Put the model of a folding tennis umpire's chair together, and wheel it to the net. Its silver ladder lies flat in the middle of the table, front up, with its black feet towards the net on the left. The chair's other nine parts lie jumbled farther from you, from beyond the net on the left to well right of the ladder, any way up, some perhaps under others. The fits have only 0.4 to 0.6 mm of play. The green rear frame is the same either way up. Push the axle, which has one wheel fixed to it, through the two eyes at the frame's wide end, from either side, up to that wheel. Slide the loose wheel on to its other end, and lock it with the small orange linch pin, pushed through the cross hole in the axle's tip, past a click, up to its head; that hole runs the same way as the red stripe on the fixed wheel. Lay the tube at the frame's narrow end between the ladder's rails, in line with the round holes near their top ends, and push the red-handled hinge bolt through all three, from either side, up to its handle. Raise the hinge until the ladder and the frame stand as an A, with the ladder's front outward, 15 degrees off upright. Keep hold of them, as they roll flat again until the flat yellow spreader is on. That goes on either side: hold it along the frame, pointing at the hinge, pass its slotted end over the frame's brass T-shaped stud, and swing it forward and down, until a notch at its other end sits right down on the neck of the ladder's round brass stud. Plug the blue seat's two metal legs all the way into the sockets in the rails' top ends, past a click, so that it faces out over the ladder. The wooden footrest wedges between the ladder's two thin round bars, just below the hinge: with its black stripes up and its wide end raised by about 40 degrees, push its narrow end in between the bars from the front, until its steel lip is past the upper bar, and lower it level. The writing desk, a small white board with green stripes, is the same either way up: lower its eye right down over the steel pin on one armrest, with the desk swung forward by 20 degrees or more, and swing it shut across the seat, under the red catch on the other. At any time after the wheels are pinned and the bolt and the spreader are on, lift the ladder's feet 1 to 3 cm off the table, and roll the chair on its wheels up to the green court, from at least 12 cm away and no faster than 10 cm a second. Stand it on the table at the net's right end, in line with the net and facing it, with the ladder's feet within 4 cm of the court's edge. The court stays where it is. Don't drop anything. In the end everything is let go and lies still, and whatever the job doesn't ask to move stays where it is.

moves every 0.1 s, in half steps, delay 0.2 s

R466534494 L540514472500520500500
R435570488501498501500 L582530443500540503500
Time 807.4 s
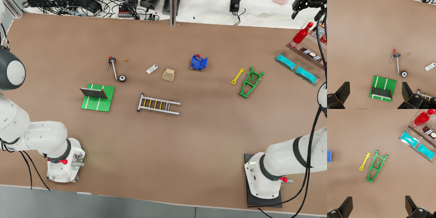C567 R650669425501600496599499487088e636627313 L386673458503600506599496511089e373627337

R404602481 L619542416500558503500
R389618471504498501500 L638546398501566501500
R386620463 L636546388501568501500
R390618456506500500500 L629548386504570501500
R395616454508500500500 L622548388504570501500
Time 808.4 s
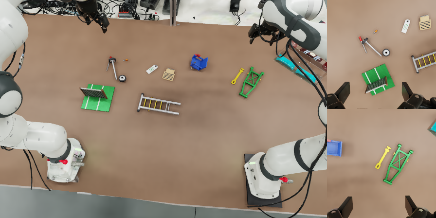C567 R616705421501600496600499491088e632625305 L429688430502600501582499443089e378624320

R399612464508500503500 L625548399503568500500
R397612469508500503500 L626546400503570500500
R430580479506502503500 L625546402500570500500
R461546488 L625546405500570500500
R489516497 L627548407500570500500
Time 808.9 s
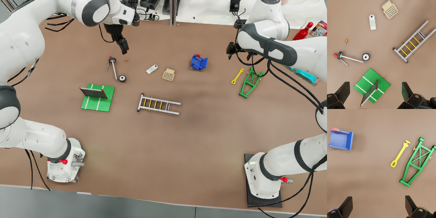C567 R596726415501600498600499493088e629625304 L454698411501600500551500414089e381624316

R500500503504504501500 L632552412500570500500
R500498503504504501500 L633552413499570501500
R500498503504504501500 L632554417500572503500
L593536449501552501500
L558516480500532500500
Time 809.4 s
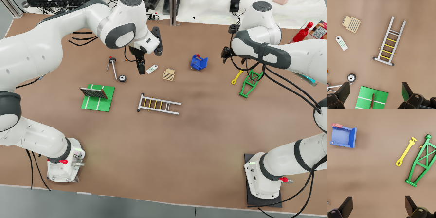C567 R593730414501600498600499493088e628625306 L476706393501600500514500401089e384624317

R504500496 L527500508500516500500
R503498494 L512492519501508499500
R503498494 L508492517
R501498496 L505492514
L503494511
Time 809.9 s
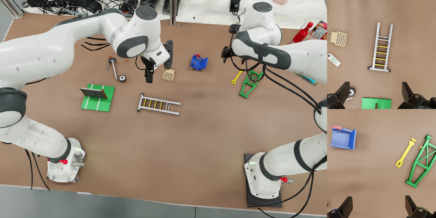C567 R593730414501600500600499492088e628625305 L487711386500600499493499400089e387625321

L501496507
hold
hold
hold
hold
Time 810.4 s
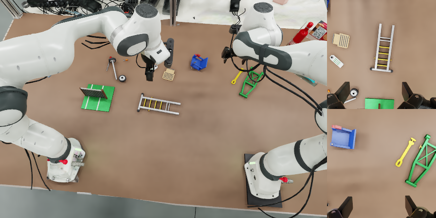C567 R593730414501600500600499492088e628625304 L488710387500600500492500400089e388625322

hold
R529526527497480497460 L491518545493514504475
R560552553494462491460 L483534592490530507475
R589580575490446487460 L474552631483540508477
R606596590488438484460 L472566649476544507487
R609604595485434484460 L468576648473546504500
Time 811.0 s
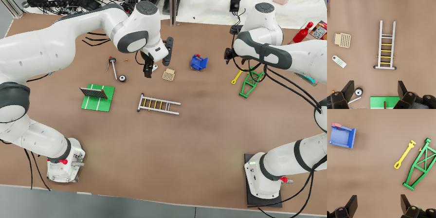C567 R597733416501600499600499501070e628626307 L485712394498600500483499401072e389627327

R609604595483432483462 L466576644470546501500
R609604590482432484472 L459576634472546497500
R610604585480432486482 L454572628473546495500
R612604578479432487491 L446572622473546492500
R616606571478434488500 L440572616473544490500
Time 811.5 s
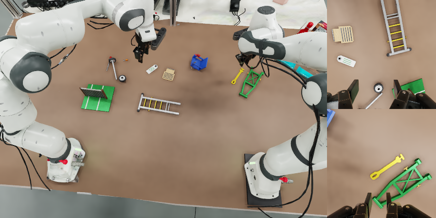C567 R618751427511599493592493538023e629632324 L475726422494599486456485411063e393636350

R618608564479434490500 L432574611473544484500
R621610559478434491500 L427576606475542483500
R611618546479440493500 L418578599475542480500
R603626537480448494500 L413580595476540478500
R569594531486464494500 L411582586478540474500
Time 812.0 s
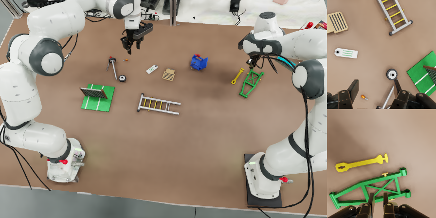C567 R640769434519597486570497571018e633642340 L459741444495596472433476430063e391651369

R541558528492478494500 L407582582478538471500
R518524527497486494500 L401582573481538469500
R508504526500490494500 L397582566482536467500
R505500523500490494500 L393582559484536466500
R505502517499492496500 L392582552485534464500
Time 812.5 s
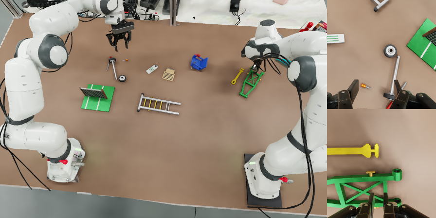C567 R650783436522596482559501581018e636651349 L438758459502592460414480452063e384667383

R504504513499494496500 L406590532489530466500
R504508507 L423600516491526467500
R503506503 L459570504495518477500
R503504500 L491536503497510486500
R503500497 L515504505502506493500
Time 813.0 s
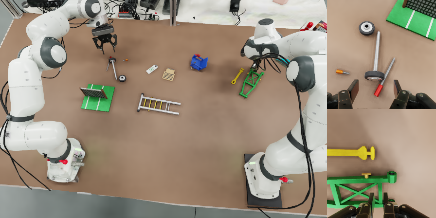C567 R650783439525596484556500583018e636652350 L415776466511586450405495470063e375683390

R503496494 L525488509504504496500
R503494494 L523484506
R501494496 L517488506
R499496496 L511492503
R499496496 L506496500
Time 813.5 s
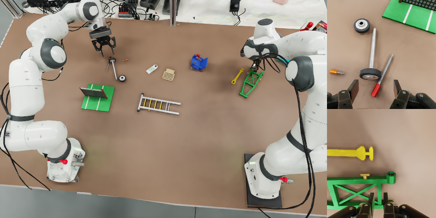C567 R650784439525595483556500583018e636652351 L415779466514585449404500473063e373686391

R499496496
R500496497
R500496497
R500496497
R500498497
R500498497
R499498496
R499498496
R499498496 L497500497
R499500496 L497502497
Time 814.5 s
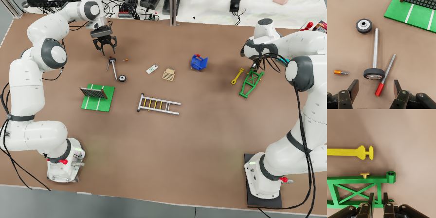C567 R650783439525595483556500583018e635652351 L416778466514586450403500474063e374686391

R499500496 L497502497
R499502496
R499502496
hold
hold
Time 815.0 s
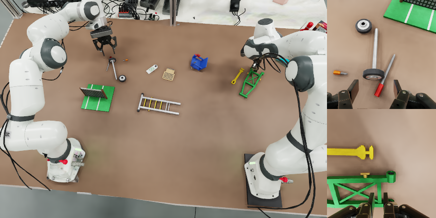C567 R650783439525595483556500583018e635652350 L416779466514585450403500474063e373686391

hold
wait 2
R501510501 L506514492
R504518501 L510528482
R506518503 L510526482
R506520506 L509524480499500501500e494498500
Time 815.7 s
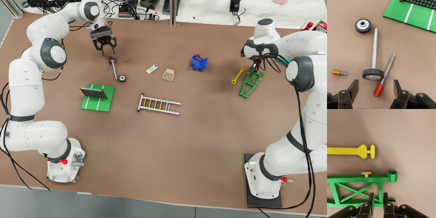C567 R650783438525595483556500583018e635652350 L416779466514586450403500474063e373686391

R506522509 L506520483
R506524509 L503516486
R507526510 L506512486
R505528511 L507510487
R507530513 L509508489
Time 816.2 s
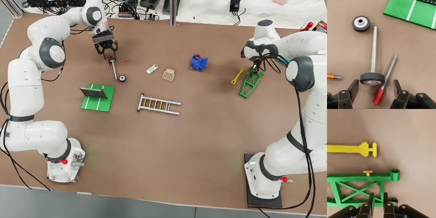C567 R651784436525595482556501583018e635652350 L417785463512586450403499475063e372685391

R507532513 L507508490
R507532513 L507510490
R508532514 L507510490
R508532514 L509508492
R508532514 L507504493
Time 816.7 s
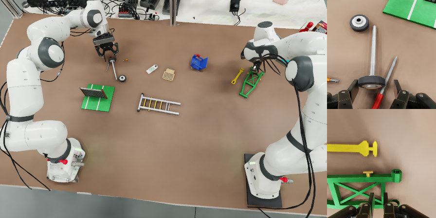C567 R651786436525595481556501583018e636653351 L417787461512586450403499475063e372684390

R508532514 L507500496
R507528516 L507496499e490508501
R507524516 L508494500e491508503
R507522516 L508494500
R507522516 L508498500
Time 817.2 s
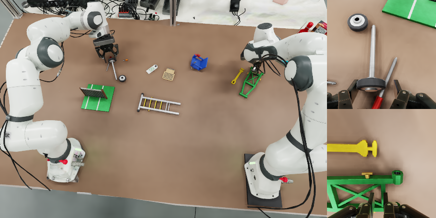C567 R652788435525595481556501583018e636653352 L417789460512586450403499475063e371684390

R507522516 L506502500
R507522516 L503504500
R507522516 L503504500
R507522516 L501504501
R507522516 L501504501
